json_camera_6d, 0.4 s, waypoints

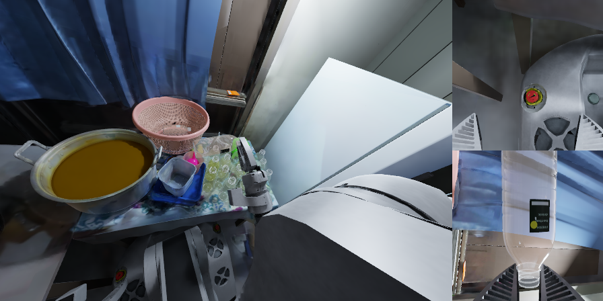R 55 -28 466, -25 -94 22, 24 -28 -93, 26. L -440 517 452, -37 37 85, 87 -17 46, 119. Base. Head -30 50. Camera 649, 24 -67 -70
{"right": {"position": [0.055, -0.028, 0.466], "rotation": [-0.938, 0.181, -0.296, 0.238, -0.285, -0.929], "gripper": 0.026}, "left": {"position": [-0.440, 0.517, 0.452], "rotation": [-0.313, -0.913, 0.262, 0.873, -0.168, 0.457], "gripper": 0.119}, "base": [0.000, 0.000, 0.000], "head": [-0.520, 0.866]}

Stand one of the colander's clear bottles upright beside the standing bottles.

{"right": {"position": [0.104, 0.060, 0.443], "rotation": [-0.908, 0.416, 0.052, -0.166, -0.242, -0.956], "gripper": 0.024}, "left": {"position": [-0.440, 0.517, 0.452], "rotation": [-0.312, -0.913, 0.263, 0.873, -0.167, 0.458], "gripper": 0.119}, "base": [0.000, 0.000, 0.000], "head": [-0.519, 0.865]}
